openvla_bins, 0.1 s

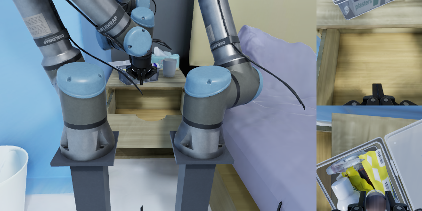R -144 -246 1199, 1 92 38, -17 -38 91, 30. L -73 -102 961, -7 59 81, 100 1 8, 0. Camera 376, 4 -92 -40

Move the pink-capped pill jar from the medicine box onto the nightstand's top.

128 125 126 128 128 128 1 128 128 128 128 128 128 0
